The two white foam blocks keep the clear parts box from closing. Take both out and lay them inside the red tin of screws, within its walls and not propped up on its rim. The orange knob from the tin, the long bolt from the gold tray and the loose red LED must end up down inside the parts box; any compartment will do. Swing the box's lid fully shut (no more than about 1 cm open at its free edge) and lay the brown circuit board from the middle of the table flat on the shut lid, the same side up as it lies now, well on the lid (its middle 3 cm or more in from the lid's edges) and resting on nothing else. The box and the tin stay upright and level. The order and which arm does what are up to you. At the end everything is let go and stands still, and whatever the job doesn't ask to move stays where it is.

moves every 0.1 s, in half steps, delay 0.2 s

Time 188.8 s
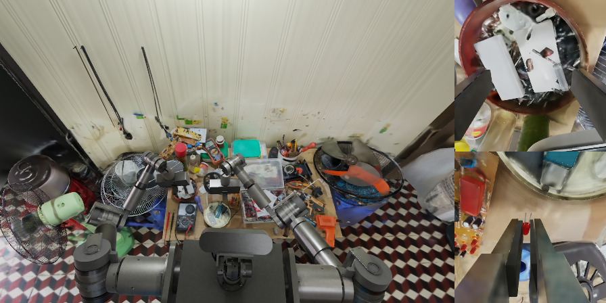C556 R505812385498600497400497491004e567754339 L442809396513598513401513495056e384771335

R595394492494470513500e593490542
R571430494499480506500e565490527
R535472501502492501500e528496511
R510494502
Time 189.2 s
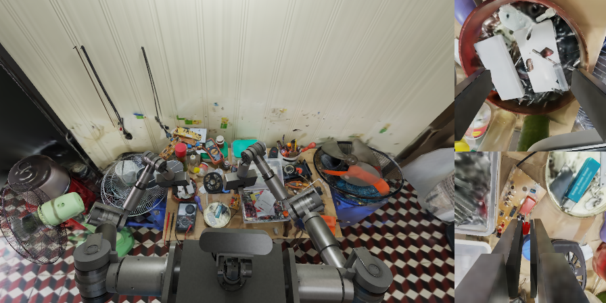C556 R522791383490599490405488472004e581753345 L442809396513598513401513495056e384771335

hold
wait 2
R523502507500504500500e517506501
R584506520504510497500e566518501
R659512529507518495500e622530496
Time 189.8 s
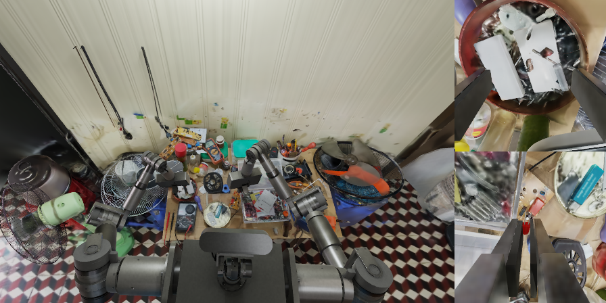C556 R524790383490599491405488471004e589754346 L442809396513598513401513495056e384771335

R712516526509524491500e661536484
R726516508509526486500e669530470
R701514492510522485500e649522462
R634510489506514487500e597512469
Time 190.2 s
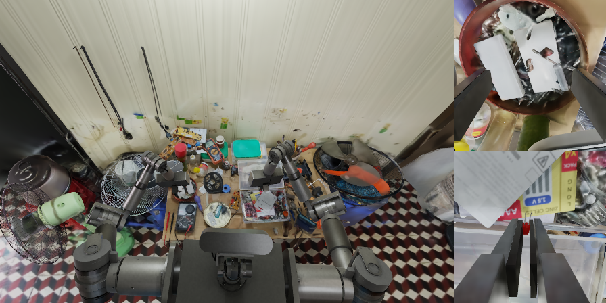C556 R561792387495600498401495485004e609759344 L442809396513598513401513495056e384771335

R559504493503506495500e541504484
R514500498
hold
hold
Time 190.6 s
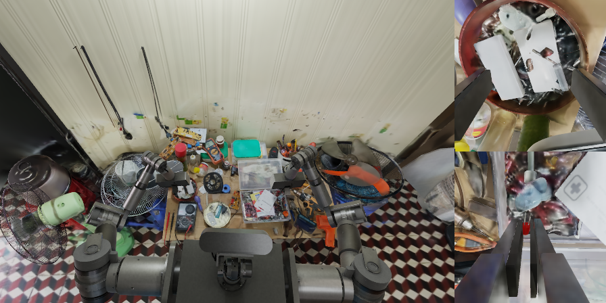C556 R578793385501600501400501491004e625761340 L442809396513598513401513495056e384771335

hold
R499510502
R497520501
R498524499
R501526498
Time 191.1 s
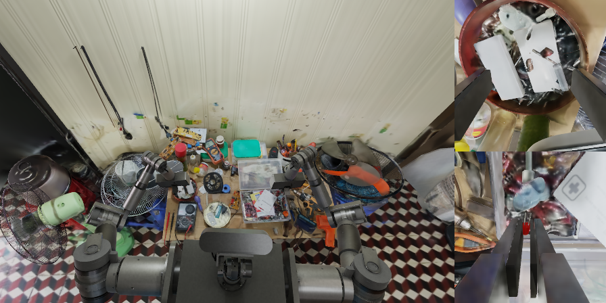C556 R578794386500600501400500491004e625761340 L442809396513598513401513495056e384771335

R501526498e515500496
R501524498e517498497
R506522501
R502520501
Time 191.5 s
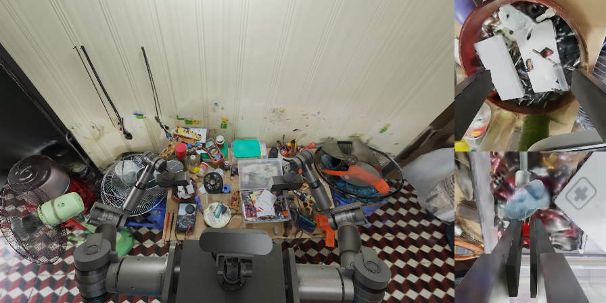C556 R577800385500600501400500490004e626763338 L442809396513598513401513495056e384771335

R501518498
R501516498
R500510500498500499514
R500504500498500499508
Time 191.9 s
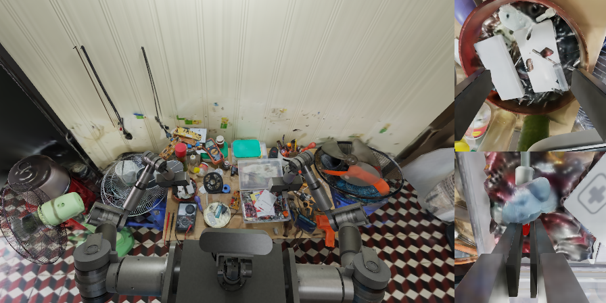C556 R577804385500600501400500491004e627764337 L442809396513598513401513495056e384771335

hold
hold
hold
hold
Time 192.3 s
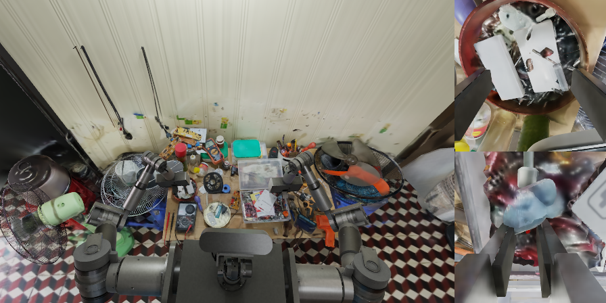C556 R578804385501600500400501491013e628764337 L442809396513598513401513495056e384771335

hold
R500488500
R500476500
R499472502
R499472502
R500472500
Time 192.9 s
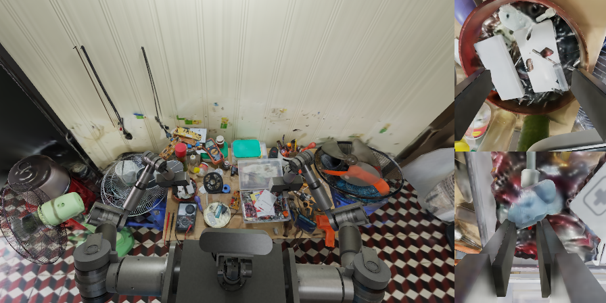C556 R578801385501600500400501491013e627762338 L442809396513598513401513495056e384771335

R500472500e507484512
R498476499499506502512e504486511
R500480500497510501512
R498484495495514502521
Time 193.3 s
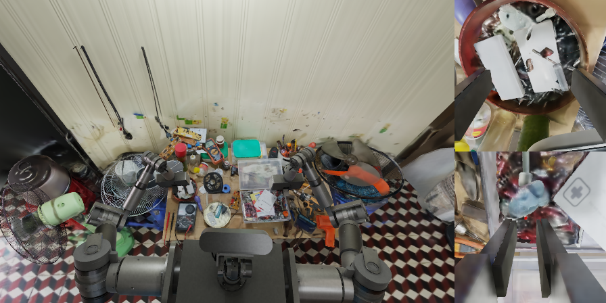C556 R577796385500600500400500491016e627760340 L442809396513598513401513495056e384771335

R498484495492516503517
R497492496495508502505
hold
hold
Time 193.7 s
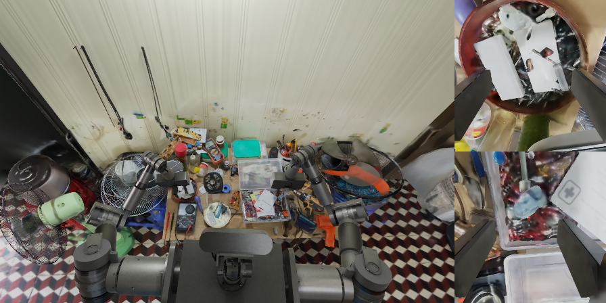C556 R578793384499600496400499501041e626759341 L442809396513598513401513495056e384771335

hold
R498498504502504501500e500500500
R497492512503512504500e496500500
R494484522504520506500e490500502
R490478531504530511500e486500502
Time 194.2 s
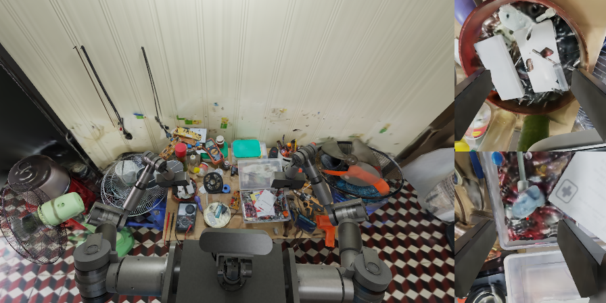C556 R577792385498600496400498505041e625759341 L442809396513598513401513495056e384771335

R488472539504540515500e481500502
R489468546503550517500e479500503
R492464549501556521500e474500503
R497462554500562524500e471500504
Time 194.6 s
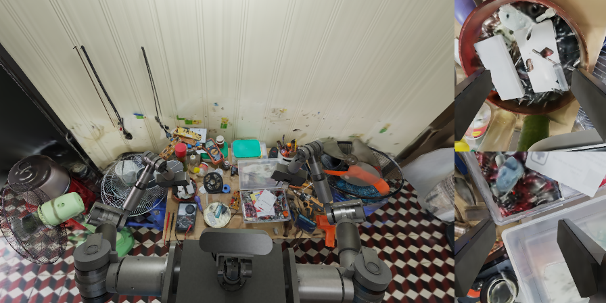C556 R576787393488599501407488534041e622759342 L442809396513598513401513495056e384771335

R500462555494568526500e470500503
R504464553491572529500e469498505
R508468553487574532500e470498503
R514476549482576533500e468498502
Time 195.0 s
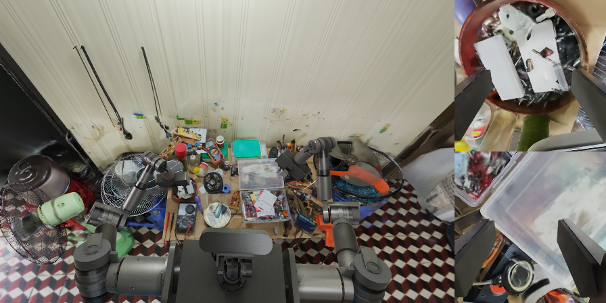C556 R576780403475596508433477571041e617759343 L442809396513598513401513495056e384771335

R517482544477576535500e468498502
R519490540471574537500e470498503
R519500534467574537500e471496501
R518510526463570536500e471498500
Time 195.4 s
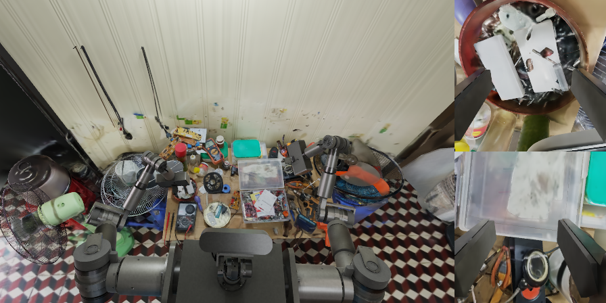C556 R579775413458590514490480597041e611758344 L442809396513598513401513495056e384771335

R515518520460566537500e474498499
R513524515459562536500e476498500
R509530509458556533500e479498499
R503532504459550531500e479500499
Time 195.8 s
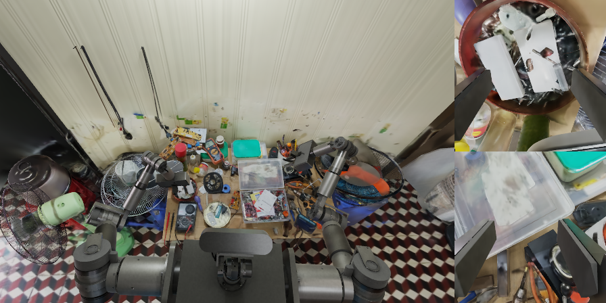C556 R584778419442580516547517586041e605757344 L442809396513598513401513495056e384771335

R500534500459546529500e481500498
R497534496460540528500e484500497
R494532495465532523500e487500498
R492528494471526519500e489500499
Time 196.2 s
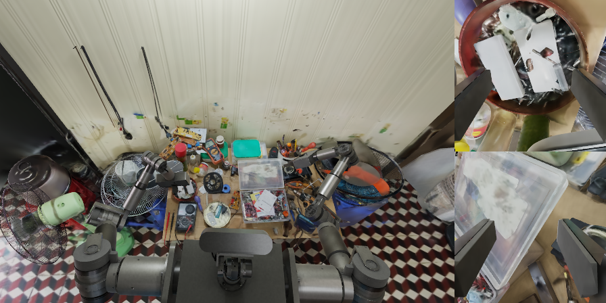C556 R585785420431571515566552555041e601757343 L442809396513598513401513495056e384771335

R492522494477520516500e490500498
R492516494483514512500e494500499
R495510497489508508500e498500499
R496504498e500500500
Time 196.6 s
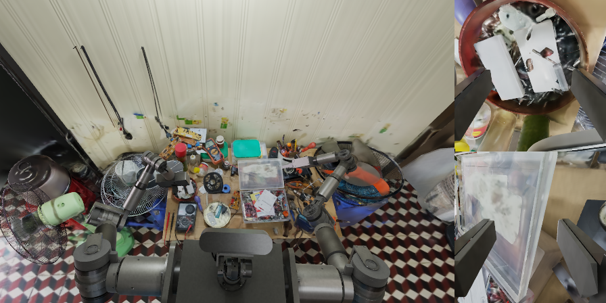C556 R584789419426565514566567534041e599757343 L442809396513598513401513495056e384771335

hold
hold
hold
hold
